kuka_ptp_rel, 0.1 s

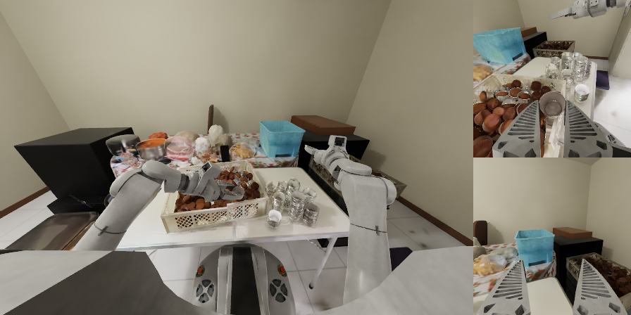R joints -83 1 15 -139 -1 -58 -1, 390 -410 326, 95 -29 -14, -29 -96 0, 119. L joints 85 32 4 -142 1 62 -60, 217 28 192, 44 -70 -56, -88 -46 -11, 54. Base. Camera -244 24 601, 89 0 -46, 0 -100 -1

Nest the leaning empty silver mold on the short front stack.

L: PTP_REL {A1 0.09, A2 0.72, A3 1.30, A4 -0.71, A5 -1.90, A6 0.26, A7 1.23}
L: GRIP(52.4)
